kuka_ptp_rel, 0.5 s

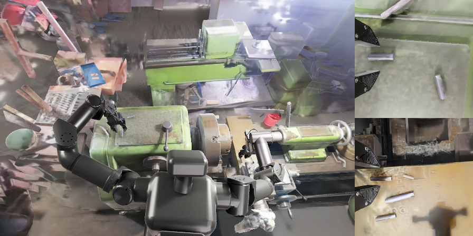R joints -38 -47 30 -70 -44 83 10, 426 -456 -213, 5 1 -100, 8 -100 -1, 31. L joints 40 115 35 -87 166 62 55, 419 407 61, 5 -2 -100, 21 -98 3, 43. Camera -200 23 1154, 56 2 -83, 7 -100 2

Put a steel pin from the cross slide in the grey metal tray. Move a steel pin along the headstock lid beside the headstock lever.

R: PTP_REL {A1 -3.73, A2 1.69, A3 5.38, A4 6.08, A5 2.52, A6 -2.15, A7 3.63}
R: GRIP(29.9)
L: PTP_REL {A1 1.61, A2 1.95, A3 -0.46, A4 2.10, A5 1.14, A6 0.19, A7 -0.15}
L: GRIP(30.0)
